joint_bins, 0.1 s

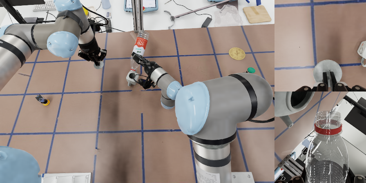R joints 102 -40 104 -234 -67 -131, 694 14 148, 80 56 -20, -21 58 79, 61. L joints -93 -110 -86 -75 90 -1, 613 207 212, 0 0 -100, -5 -100 0, 8. Camera 179 -16 810, 41 4 -91, -1 -100 -5

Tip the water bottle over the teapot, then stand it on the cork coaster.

130 128 128 125 126 116 176 128 128 128 128 128 128 1
